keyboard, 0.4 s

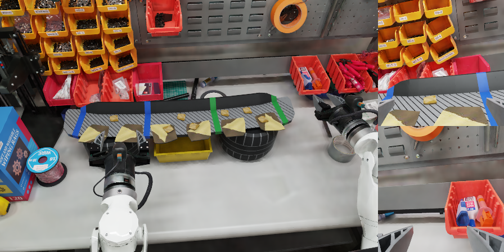R 428 667 698, -24 12 96, 97 12 23, 49. L -186 629 513, -14 9 99, 98 15 13, 82. Camera 849, 0 76 66, 100 0 0

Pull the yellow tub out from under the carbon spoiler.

R> a69 r1 s77 k14 q5 l2 x1
